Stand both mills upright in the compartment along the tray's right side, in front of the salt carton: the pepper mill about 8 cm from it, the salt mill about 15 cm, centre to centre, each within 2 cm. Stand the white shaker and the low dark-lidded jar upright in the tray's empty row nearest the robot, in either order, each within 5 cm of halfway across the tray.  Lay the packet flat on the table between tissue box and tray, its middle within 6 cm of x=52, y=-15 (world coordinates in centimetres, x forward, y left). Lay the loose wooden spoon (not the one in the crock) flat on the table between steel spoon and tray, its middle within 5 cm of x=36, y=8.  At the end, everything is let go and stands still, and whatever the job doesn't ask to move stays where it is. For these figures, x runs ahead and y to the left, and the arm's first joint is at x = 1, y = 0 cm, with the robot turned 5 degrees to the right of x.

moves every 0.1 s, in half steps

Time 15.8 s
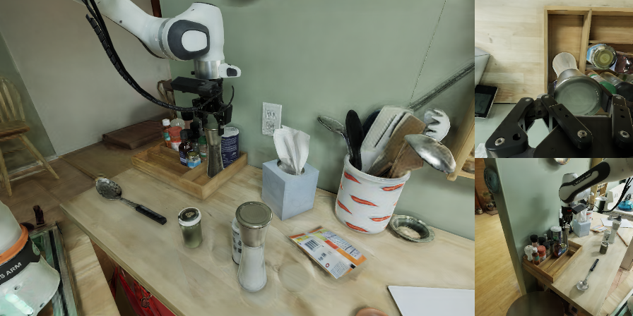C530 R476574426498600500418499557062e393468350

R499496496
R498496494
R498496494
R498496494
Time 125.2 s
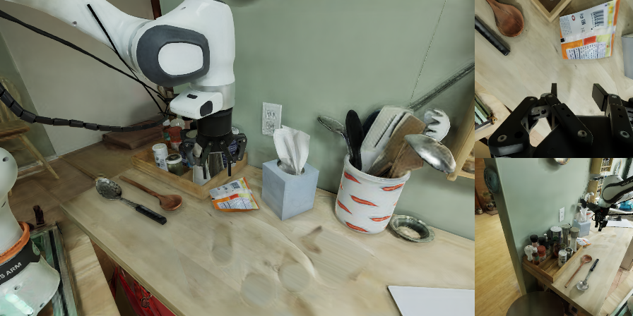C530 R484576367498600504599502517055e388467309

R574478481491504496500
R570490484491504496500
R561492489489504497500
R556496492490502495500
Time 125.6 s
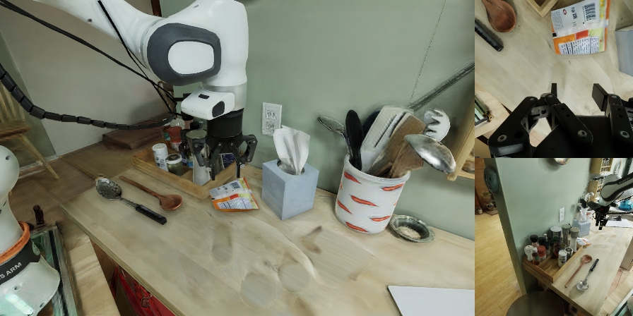C530 R488576365496600504599503516055e390466313

R551498496490502495500
R547500497492502494500
R546500495493502492500
R546498495493502492500
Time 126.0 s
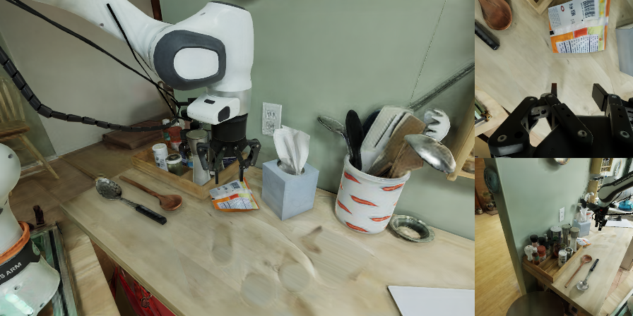C530 R490579364496600503599504516055e392465318

R544498495493502492500
R541494499494502493500
R539490499494502493500
R539484499493502492500
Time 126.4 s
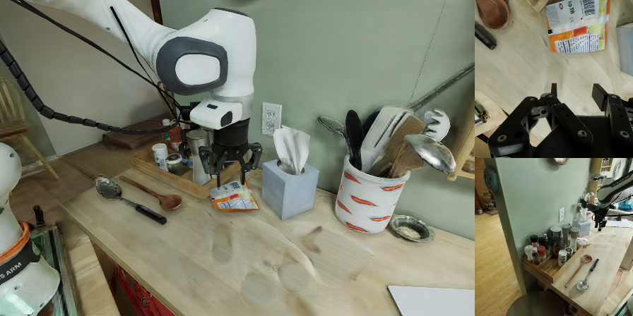C530 R491581364496600503599504516055e393465321

R537480500493502492500
R537480498495502491500
R535480498496502493500
R530482497496502493500
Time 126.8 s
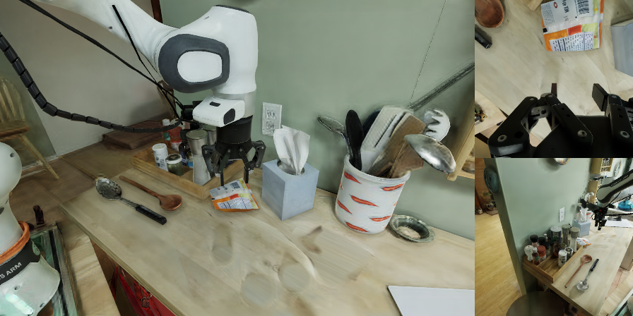C530 R494579364498600502599502516055e393465323

R520488498496502495500
R510496499
hold
hold
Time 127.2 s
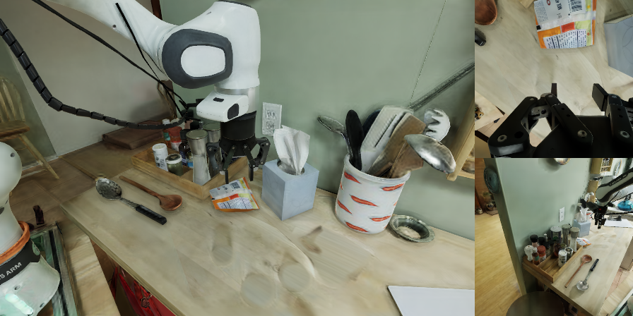C530 R496578364500600500599500516055e393465325

R496502501
R496500501
R496500501
R496500501
R496500501
R496500501
R496500501
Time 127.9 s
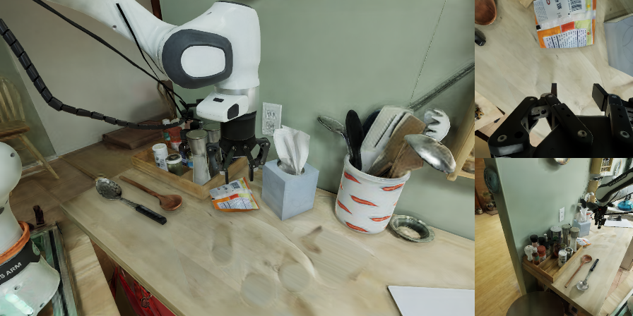C530 R496578364500600500599500515055e393465325

R496500501
R496500501
R496500501
hold
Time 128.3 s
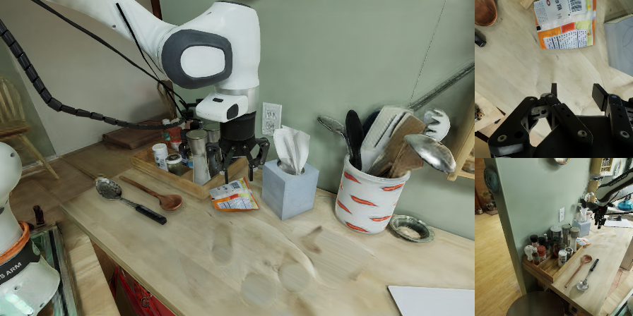C530 R496578364500600501599500515055e393465325

hold
hold
hold
hold
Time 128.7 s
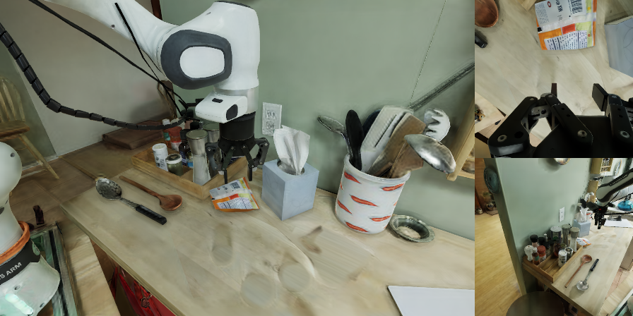C530 R495578364499600501599500515055e393465324

hold
hold
hold
hold
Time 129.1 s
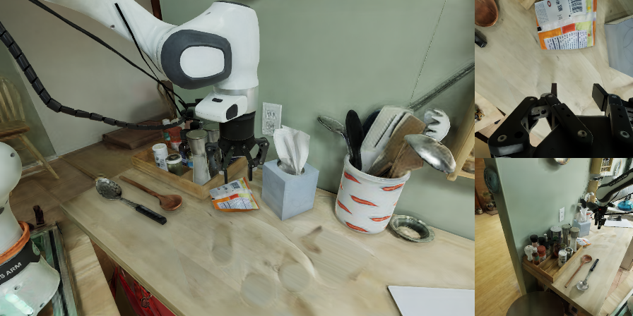C530 R495578364500600501599500515055e393465324

hold
hold
hold
hold
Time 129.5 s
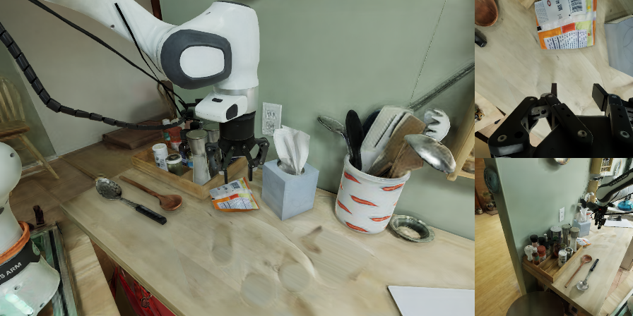C530 R495578364500600501599500515055e393465324

hold
hold
hold
hold
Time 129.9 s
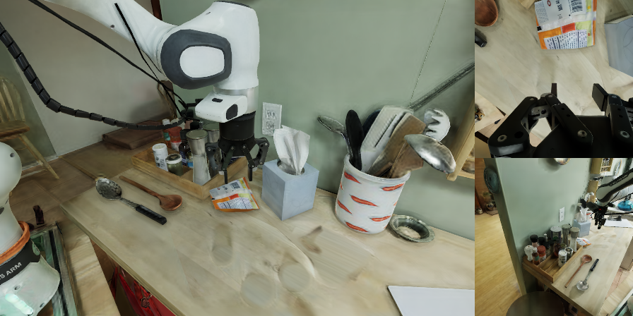C530 R495578364500600501599500515055e393465324

done
